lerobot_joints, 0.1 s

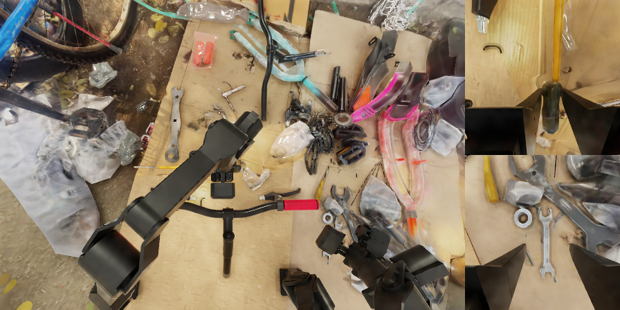R joints -61 56 29 -48 -9 -29, 111 -375 46, 27 -15 -95, -51 -86 -1, 58. L joints -39 127 105 -73 -1 -130, 319 -27 52, -5 7 -100, 100 2 -4, 22. Camera 216 -35 637, 24 -4 -97, 0 -100 4
{"right_j1.pos": -61.1, "right_j2.pos": 55.8, "right_j3.pos": 29.2, "right_j4.pos": -48.0, "right_j5.pos": -9.4, "right_j6.pos": -29.3, "right_grip.pos": 67, "left_j1.pos": -39.0, "left_j2.pos": 127.0, "left_j3.pos": 105.2, "left_j4.pos": -72.7, "left_j5.pos": -1.4, "left_j6.pos": -130.4, "left_grip.pos": 26}

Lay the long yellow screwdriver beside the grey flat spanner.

{"right_j1.pos": -61.1, "right_j2.pos": 55.8, "right_j3.pos": 29.2, "right_j4.pos": -48.0, "right_j5.pos": -9.4, "right_j6.pos": -29.3, "right_grip.pos": 67, "left_j1.pos": -38.9, "left_j2.pos": 127.0, "left_j3.pos": 105.1, "left_j4.pos": -72.6, "left_j5.pos": -1.4, "left_j6.pos": -130.4, "left_grip.pos": 0}
